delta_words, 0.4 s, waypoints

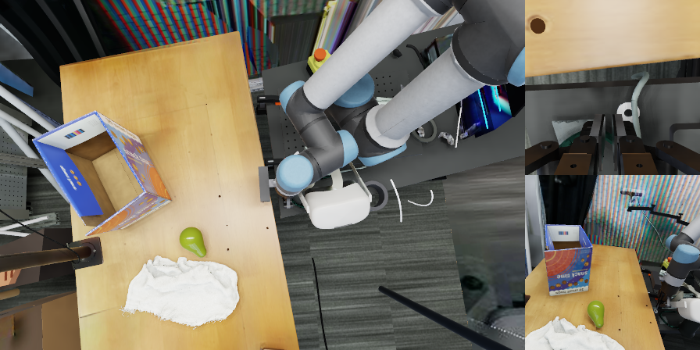R 68 918 115, 0 100 0, -7 0 100, 7. Camera 899, 0 98 17, 100 0 0

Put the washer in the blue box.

R left 1 down 13 near 1 tipaway 0
